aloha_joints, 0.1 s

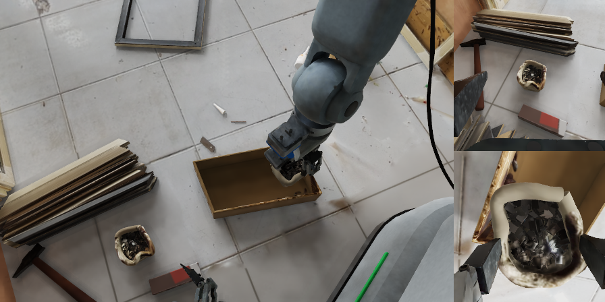R joints 25 68 -123 105 87 -26 15, 275 -160 121, 0 0 -100, 97 -23 0, 69. L joints 113 -75 -31 -124 -9 15 1, 315 210 256, 83 -13 -55, -16 -99 -1, 101. Camera 219 147 864, 23 -30 -93, -78 -62 0
[1.979, -1.301, -0.533, -2.158, -0.162, 0.262, 0.010, 1.00, 0.433, 1.187, -2.155, 1.829, 1.525, -0.455, 0.257, 0.68]

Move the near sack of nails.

[1.979, -1.301, -0.533, -2.158, -0.162, 0.262, 0.010, 1.00, 0.434, 1.230, -2.174, 1.825, 1.526, -0.436, 0.256, 0.28]
